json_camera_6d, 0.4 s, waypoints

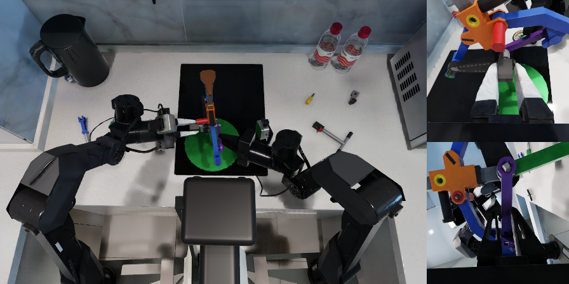R 28 -2 782, -90 -32 29, 3 62 78, 11. L -54 -42 779, 93 -10 36, 14 99 -9, 15. Camera 929, -1 -32 -95
{"right": {"position": [0.028, -0.002, 0.782], "rotation": [0.432, -0.715, 0.549, 0.035, 0.622, 0.782], "gripper": 0.011}, "left": {"position": [-0.054, -0.042, 0.779], "rotation": [0.347, -0.133, -0.928, 0.144, 0.986, -0.087], "gripper": 0.015}}

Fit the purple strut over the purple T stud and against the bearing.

{"right": {"position": [0.026, -0.002, 0.782], "rotation": [0.429, -0.716, 0.550, 0.037, 0.623, 0.781], "gripper": 0.000}, "left": {"position": [-0.052, -0.042, 0.779], "rotation": [0.340, -0.135, -0.931, 0.137, 0.986, -0.093], "gripper": 0.000}}
